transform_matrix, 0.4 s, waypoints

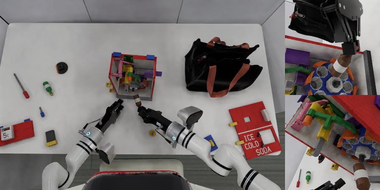R 293 -8 89, 55 73 -41, 32 -63 -71, 10. L 317 80 61, 78 -53 -35, -39 4 -92, 32. Camera 147 -11 866, 25 0 -97, -1 -100 0
right matrix: 0.773 0.316 0.551 0.293 -0.261 -0.632 0.729 -0.008 0.579 -0.707 -0.406 0.089; gripper: 0.010
left matrix: -0.497 -0.389 0.775 0.317 -0.849 0.036 -0.527 0.080 0.177 -0.920 -0.348 0.061; gripper: 0.032

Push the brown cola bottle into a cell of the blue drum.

right matrix: 0.728 0.118 0.675 0.308 -0.527 -0.533 0.662 -0.004 0.438 -0.838 -0.326 0.096; gripper: 0.000
left matrix: -0.486 -0.393 0.781 0.317 -0.853 0.020 -0.521 0.080 0.189 -0.919 -0.345 0.061; gripper: 0.033
